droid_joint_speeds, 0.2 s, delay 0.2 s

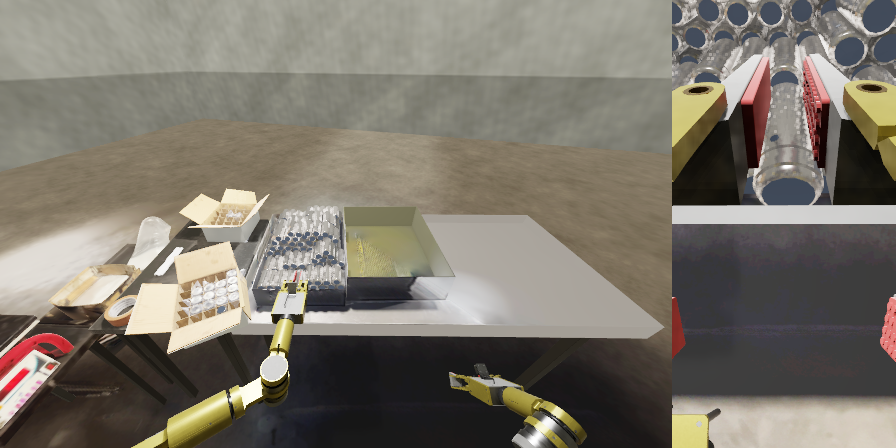R joints -122 75 -118 123 -21 -61 -143, 373 -419 -79, 54 0 -84, -1 -100 0, 83. L joints -92 -97 146 -73 86 55 -95, 630 140 114, 98 -1 -18, -1 -100 0, 16. Torso joints 265. Base. Camera 57 0 760, 81 0 -58, 0 -100 0

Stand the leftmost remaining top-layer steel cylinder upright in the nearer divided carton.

[0.00, 0.00, 0.00, 0.00, 0.00, 0.00, 0.00, 0.00, 0.05, 0.00, 0.00, -0.06, 0.01, 0.01, 0.04, 0.35, 0.000, 0.000, 0.000, 0.00]
